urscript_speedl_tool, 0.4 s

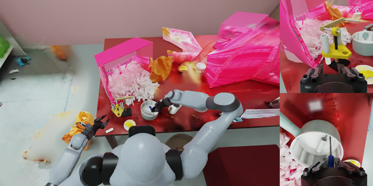R 104 1133 590, -52 85 6, -7 2 -100, 15. L -245 1092 515, 45 44 78, 83 10 -54, 38. Camera 1256, 0 83 56, 100 0 0

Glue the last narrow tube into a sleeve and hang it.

speedl(in_tool([-0.003, -0.001, -0.002, 0.00, 0.00, 0.00]), a=5) # right
rq_move(255) # right
speedl(in_tool([-0.063, 0.016, -0.003, -0.22, -0.62, 0.21]), a=5) # left
rq_move(144) # left
